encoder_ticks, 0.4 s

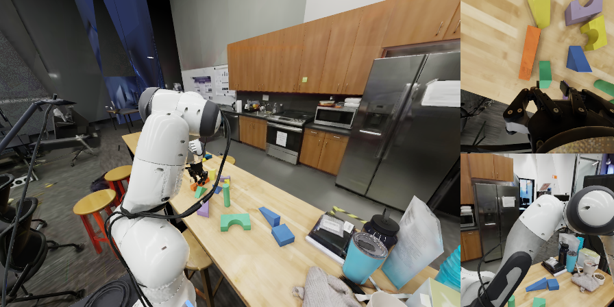R joints -9 26 39 -123 -30 143 -133, 491 293 91, 4 0 -100, 7 -100 0, 56. Camera -103 -315 688, 77 47 -44, 50 -86 -5
1951,2341,2494,650,1704,3670,539,56

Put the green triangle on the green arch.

1942,2363,2506,671,1714,3646,521,56
